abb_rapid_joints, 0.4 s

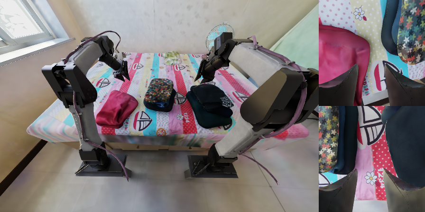R joints -1 98 100 -54 -8 16, 420 -256 253, 61 12 -78, -16 -95 -27, 40. L joints 1 121 129 -69 19 1, 474 230 226, 45 -32 -83, -16 -95 28, 41. Camera -86 -9 567, 67 1 -75, 1 -100 0
T_ROB_R: MoveAbsJ [-1.2,97.6,100.0,-54.4,-7.6,16.0], vmax, fine, tool0;
T_ROB_R: g_MoveTo 40.1;
T_ROB_L: MoveAbsJ [0.5,121.3,129.1,-69.2,19.1,0.6], vmax, fine, tool0;
T_ROB_L: g_MoveTo 41.3;

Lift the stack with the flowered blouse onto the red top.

T_ROB_R: MoveAbsJ [2.7,100.2,88.5,-39.1,-9.9,28.5], vmax, fine, tool0;
T_ROB_L: MoveAbsJ [-3.1,133.3,137.6,-63.5,26.7,-4.4], vmax, fine, tool0;
T_ROB_L: g_MoveTo 40.0;
